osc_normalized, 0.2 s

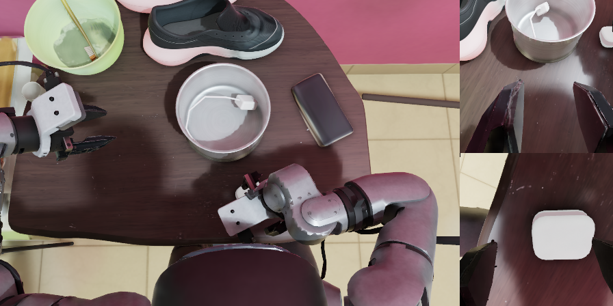R 139 -41 54, -9 21 -97, 93 36 -1, 79. L 278 192 194, 23 -70 -67, -95 -32 2, 39. Camera 111 12 743, 19 -2 -98, -9 -100 0

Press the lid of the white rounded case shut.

[-0.061, -0.020, -0.003, 0.015, 0.006, 0.001, -0.99, 0.000, 0.000, 0.000, 0.000, 0.000, 0.000, 0.03]
